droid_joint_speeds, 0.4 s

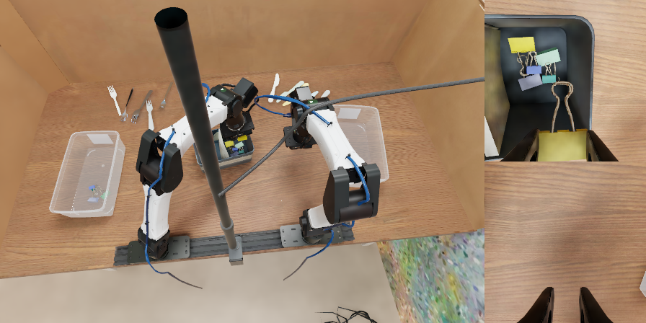R joints 5 79 66 -68 1 5, 268 -232 164, 16 0 -99, 0 -100 0, 19. L joints -42 117 107 -66 0 -52, 337 -53 153, 16 -16 -97, 15 -97 18, 32. Camera -188 -23 965, 46 -2 -89, -9 -100 -2

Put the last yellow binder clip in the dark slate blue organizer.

[0.00, 0.00, 0.00, 0.00, 0.00, 0.00, 0.79, 0.00, 0.04, -0.32, 0.36, 0.00, 0.01, 0.70]
